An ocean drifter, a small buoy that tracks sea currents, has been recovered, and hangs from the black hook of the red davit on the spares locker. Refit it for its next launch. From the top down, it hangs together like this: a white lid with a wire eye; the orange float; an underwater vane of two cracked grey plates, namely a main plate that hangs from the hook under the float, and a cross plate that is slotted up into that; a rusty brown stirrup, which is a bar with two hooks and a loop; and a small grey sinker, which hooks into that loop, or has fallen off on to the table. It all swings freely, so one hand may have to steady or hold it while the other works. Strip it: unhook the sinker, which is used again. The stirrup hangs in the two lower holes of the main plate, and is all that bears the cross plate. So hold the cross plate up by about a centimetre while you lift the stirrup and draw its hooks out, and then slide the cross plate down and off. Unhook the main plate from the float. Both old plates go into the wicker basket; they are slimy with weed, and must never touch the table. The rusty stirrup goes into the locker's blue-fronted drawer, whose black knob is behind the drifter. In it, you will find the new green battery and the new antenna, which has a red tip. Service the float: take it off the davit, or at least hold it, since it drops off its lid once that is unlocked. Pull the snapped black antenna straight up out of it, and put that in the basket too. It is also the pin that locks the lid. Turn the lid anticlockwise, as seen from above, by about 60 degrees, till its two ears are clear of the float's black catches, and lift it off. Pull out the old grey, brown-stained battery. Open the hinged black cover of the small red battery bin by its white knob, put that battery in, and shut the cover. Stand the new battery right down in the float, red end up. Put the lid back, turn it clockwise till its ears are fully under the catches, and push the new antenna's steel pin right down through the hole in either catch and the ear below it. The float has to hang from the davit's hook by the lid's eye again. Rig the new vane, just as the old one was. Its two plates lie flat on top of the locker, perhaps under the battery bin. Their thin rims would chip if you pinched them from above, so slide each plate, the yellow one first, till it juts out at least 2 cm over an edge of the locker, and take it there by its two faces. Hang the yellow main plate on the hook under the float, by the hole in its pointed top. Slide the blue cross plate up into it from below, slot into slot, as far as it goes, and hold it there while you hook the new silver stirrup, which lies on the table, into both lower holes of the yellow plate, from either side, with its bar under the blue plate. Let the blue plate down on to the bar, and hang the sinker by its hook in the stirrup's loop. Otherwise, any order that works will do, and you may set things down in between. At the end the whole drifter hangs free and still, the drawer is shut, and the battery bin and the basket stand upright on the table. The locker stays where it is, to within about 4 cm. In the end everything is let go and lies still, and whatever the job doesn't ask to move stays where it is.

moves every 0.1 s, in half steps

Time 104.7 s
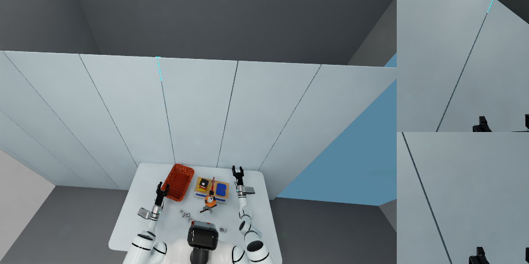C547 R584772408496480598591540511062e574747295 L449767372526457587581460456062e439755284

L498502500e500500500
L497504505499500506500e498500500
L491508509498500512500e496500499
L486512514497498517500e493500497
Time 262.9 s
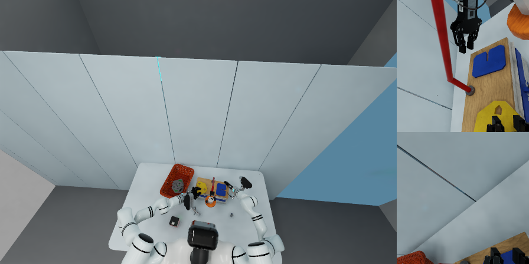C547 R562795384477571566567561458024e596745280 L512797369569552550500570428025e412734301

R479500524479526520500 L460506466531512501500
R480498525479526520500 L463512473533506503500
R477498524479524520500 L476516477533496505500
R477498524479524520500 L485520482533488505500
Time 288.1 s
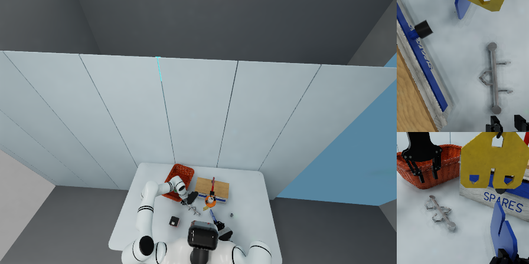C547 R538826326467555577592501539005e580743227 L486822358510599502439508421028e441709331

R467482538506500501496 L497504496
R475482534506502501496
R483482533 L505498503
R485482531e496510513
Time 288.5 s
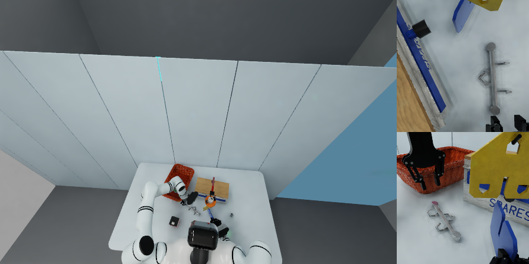C547 R533826331468555577592499539005e576746229 L486823357510599502439507421028e441710330

R490482526e500508512 Le491516493
R488482526503502506496 Le491516493
R490482524 L495502497
R492482526506500501496
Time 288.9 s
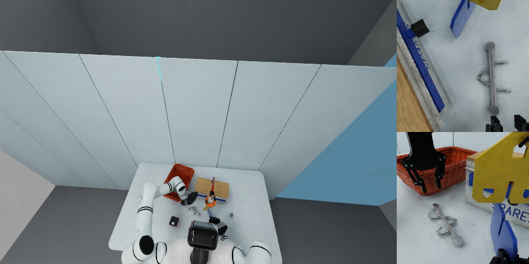C547 R531826333467555577592501539005e575747230 L486823357510600501439507421028e440712330

R492482526506502501496
R496484523
R499484516
R502486512
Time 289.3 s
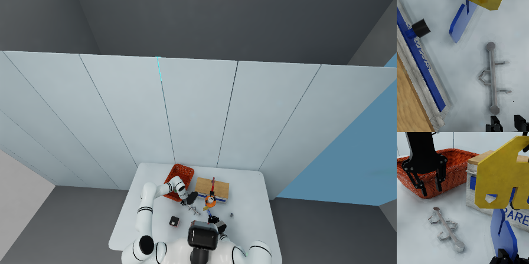C547 R530825334467555577592501539005e574748231 L486823357510600502439507421028e440712330

R504486512
R504486512
R502486512
R502490510
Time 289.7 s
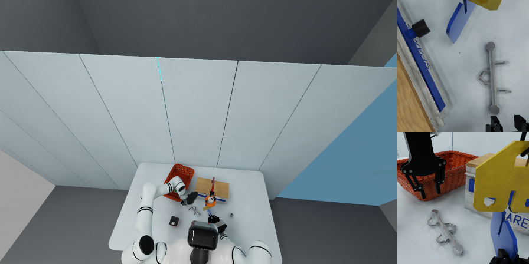C547 R530824335468554578592500538005e574748231 L486823357510600502439507421028e440712330

R501494506
R501496504
hold
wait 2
R500492500 L504530501
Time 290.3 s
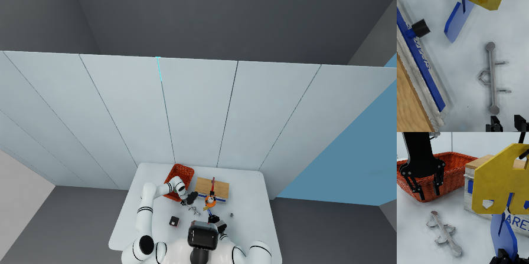C547 R530823336468553578593500538005e574747231 L486823358510600502439507421028e440713329

R500486500502498500496 L506560501
R502488498 L507558495
R501490496 L507544493
R499484496 L506538497
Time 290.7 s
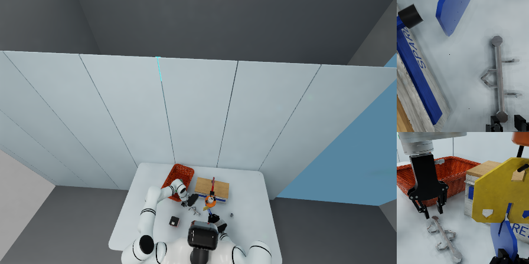C547 R530820336467552579592500539005e574747229 L487833358509600502439507421028e445720327

R501474496 L508534497
R503466495 L508530497
R505462495 L506516499
R505464495 L504506497
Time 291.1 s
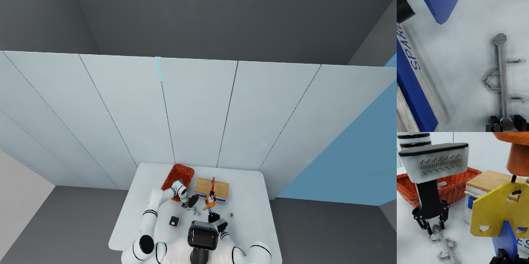C547 R530812337467552579592500539005e572745226 L487838357509600501439507421028e448724326

R503478495
R503484495
R503484495
R502482498
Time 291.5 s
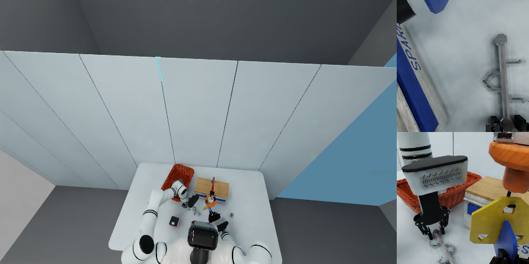C547 R530807336467552579592500539005e570743223 L488838357510600501439507421028e448724326

R501488496
R501492496
R502492498
R502492498
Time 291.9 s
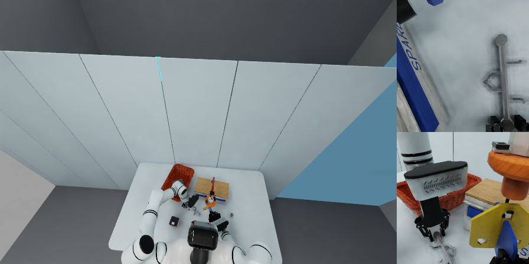C547 R530805336467552579592500539005e569742222 L488838357510600501439507421028e448724326

R502490498
R502492498
L500500500500498500471
L500500500500498500471
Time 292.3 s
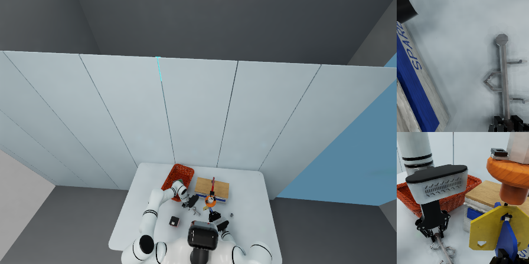C547 R530804336467552579592500539005e569742222 L488838357510600502439507421019e447723326

L500500500500500500482
L500500500500500500482
L500500500500500500482
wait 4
L498456498500492500490
L498414498500484500490
L487394510502476502490
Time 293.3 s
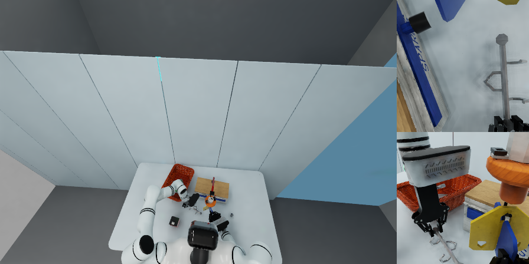C547 R530804336467553578592500539005e569742221 L488828355510599501448506415019e442716328

L484398513504466501490
L487400508502464502490
L487400510502464502490
L494410513502464502490e476448504
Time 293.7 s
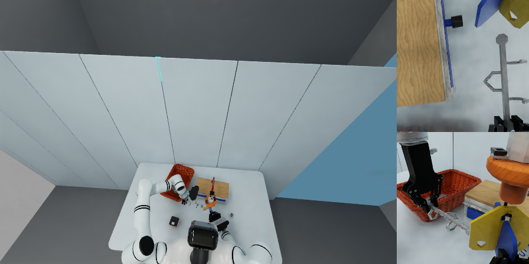C547 R530804336467553578592500539005e569742221 L486809356509600504473506404019e436702331

L496422515502464502490e486458502
L506454523502464502490
L516476536502462500490
L524490539502462500490
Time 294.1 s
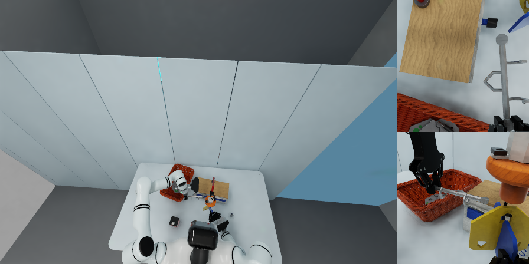C547 R530804336467553578592500539005e569742221 L488800361507599507502507400019e438698332

L526494536500464500490
L530494536500464500490
L530494536500462500490
L532504535500468500490
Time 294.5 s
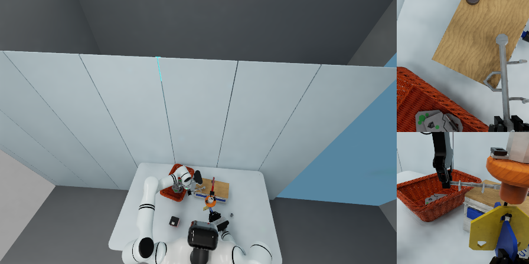C547 R530804336467553578592500539005e569742221 L492800370504599509529508405019e447700333

L530516538500472500490
L524524521500486500490
L517528503
L508516501498500500516
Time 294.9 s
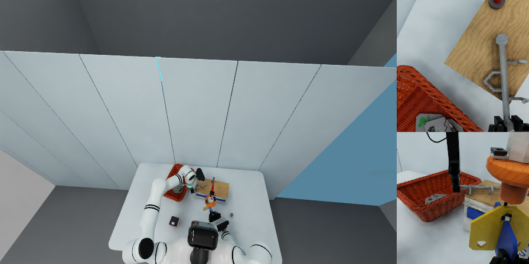C547 R530804336467553578592500539005e569742221 L496804374503600509538507408019e454703332

L502504502500500500516
L504498499500500500514
hold
hold
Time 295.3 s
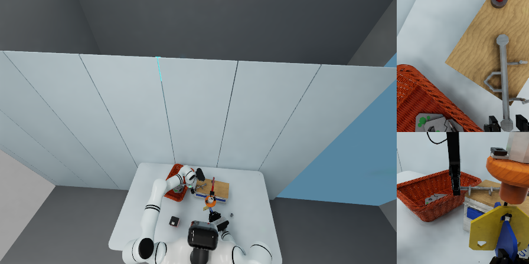C547 R530804336467553578592500539005e569742221 L496805374503600509538507408033e455704332

hold
hold
L500472498
L499444494
L496456501513508492494
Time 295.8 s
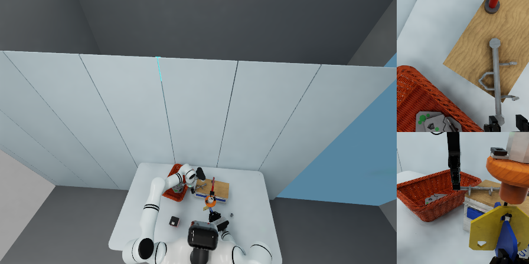C547 R530804336467553578592500539005e569742221 L497799372505599510537508407033e452700333

L492484501524518484494
L480502499525520482500
L480500503525520482500
L484500501526520484500
